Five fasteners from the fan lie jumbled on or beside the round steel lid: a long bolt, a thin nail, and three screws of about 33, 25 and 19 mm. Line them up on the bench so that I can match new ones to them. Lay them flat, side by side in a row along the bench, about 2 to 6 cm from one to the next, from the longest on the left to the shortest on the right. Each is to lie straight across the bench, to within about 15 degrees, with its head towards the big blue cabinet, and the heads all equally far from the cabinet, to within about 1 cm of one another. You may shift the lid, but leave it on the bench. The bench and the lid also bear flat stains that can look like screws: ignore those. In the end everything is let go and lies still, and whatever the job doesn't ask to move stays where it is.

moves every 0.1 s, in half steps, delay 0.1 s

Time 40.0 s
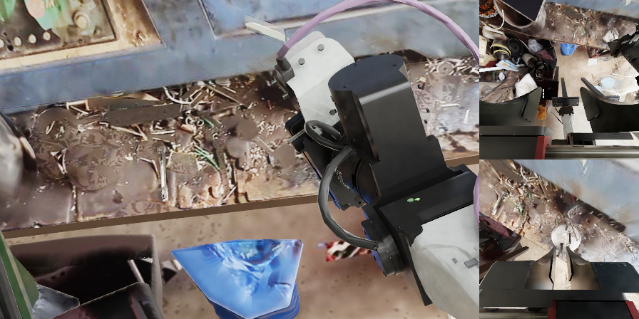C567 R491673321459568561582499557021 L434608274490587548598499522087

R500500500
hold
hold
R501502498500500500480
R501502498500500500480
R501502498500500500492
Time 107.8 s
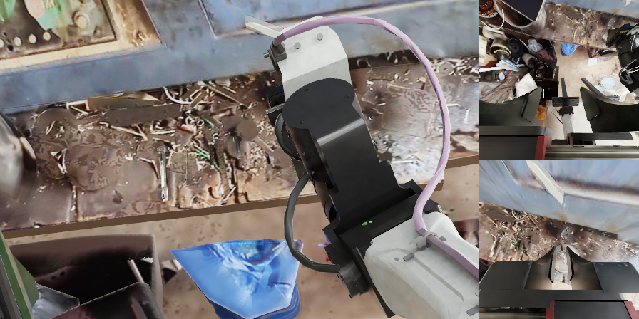C567 R486673332473549583595500531022 L434608274490587548598499522087

R500500500500500500500
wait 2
R500496500
R499488502502500501500
R499486502
R499480502504500501500
R497474503506500502500
R497470503507500503500
R498464506509500505500
R495460509511500506500
R493460512512500507500
R493464515512500507500
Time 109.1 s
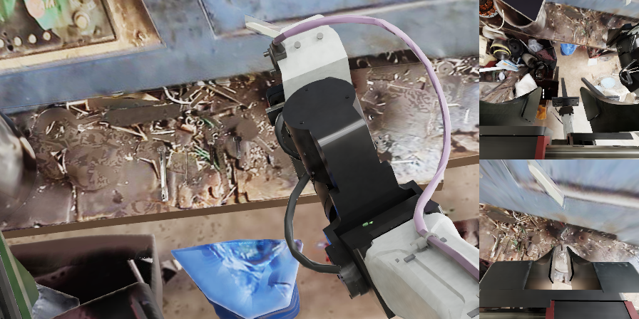C567 R486672332473548583595500531022 L434608274490587548598499522087

R494468513513500506500
R494470513511500506500
R494474513511500506500
R494478513509500505500
R494480513509500505500
R494484511507500503500
R494486511507500503500
R496490512507500503500
R496492512506500502500
R494494511506500502500
R495498509
R495502509
R495504509503500503500
R495504509
R495504509
R497506507502500501500
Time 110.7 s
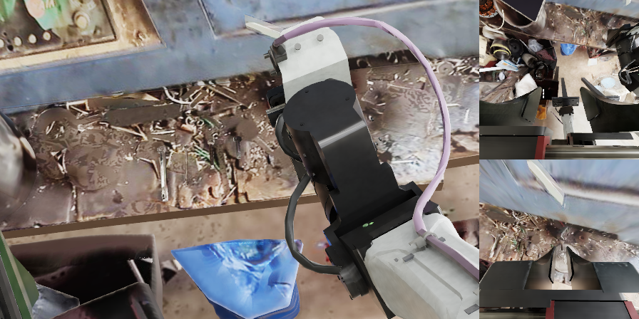C567 R486673332472548583595500532022 L434608274490587548598499522087

R497510507
R498512506
R499516504498500499500
R500518503
R499522502
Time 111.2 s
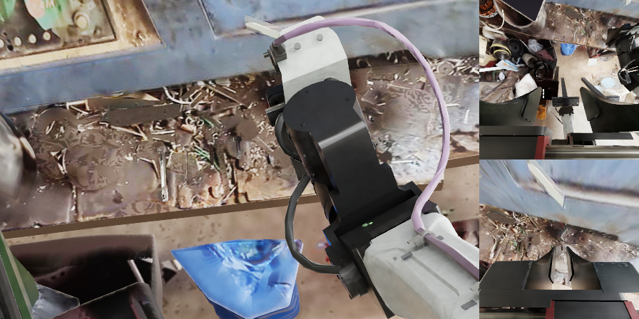C567 R486673333472547584595500532022 L434608274490587548598499522087

R500524500
R500500500500500500500
R500500500
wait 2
R501478498502500501500
R503456497506500502500
R502454501
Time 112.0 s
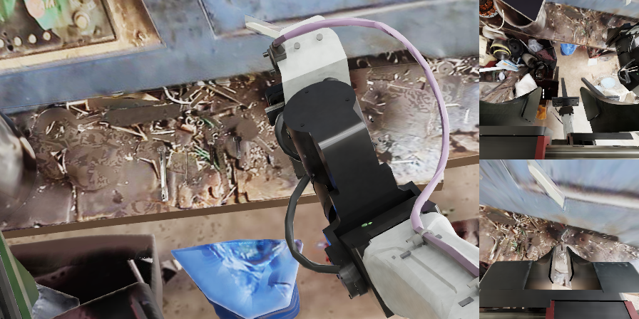C567 R485672333472547584595500532022 L434608274490587548598499522087

R502452510506502502500
R500464516
R498468522
R497472526505504504500
R497480526505504504500
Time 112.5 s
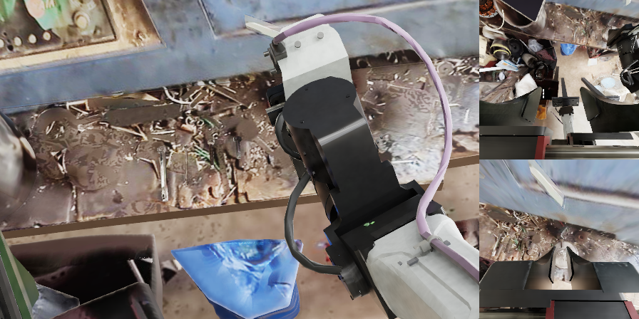C567 R486671332473549583595500532022 L434608274490587548598499522087

R497488523506502502500
R495492522507502503500
R495492522507502503500
R495486522509502505500
R497480523509502505500
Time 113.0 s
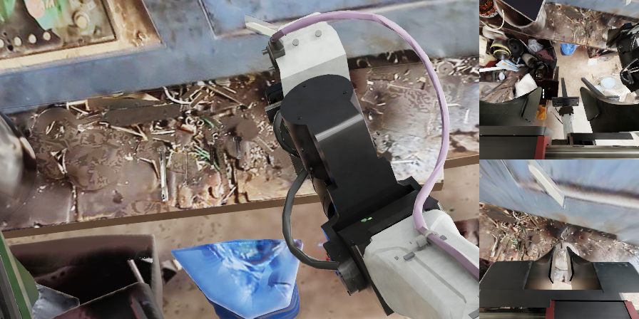C567 R486672332473550582595500532022 L434608274490587548598499522087

R495478525511502506500
R495478525511502506500
R495478525511502506500
R495478525511502506500
R495478525511502506500
R494480521509502505500
R495480516507502503500
R496482512506502502500
